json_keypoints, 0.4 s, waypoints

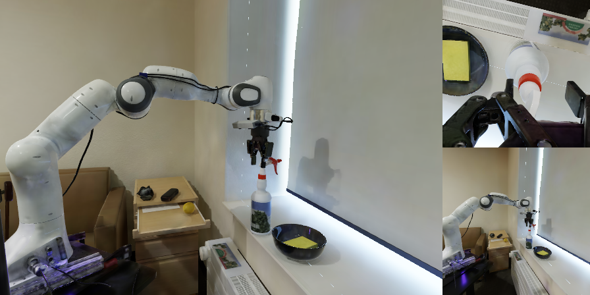R 546 -511 290, -5 1 -100, 55 83 -2, 60. Camera -380 -805 479, 89 44 -13, 45 -89 1
{"arm": {"points": [552.3, -512.4, 410.0, 524.0, -544.4, 291.0, 567.9, -478.1, 289.3]}}

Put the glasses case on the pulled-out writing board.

{"arm": {"points": [519.5, -458.3, 440.1, 493.3, -490.5, 320.7, 535.8, -423.1, 319.8]}}
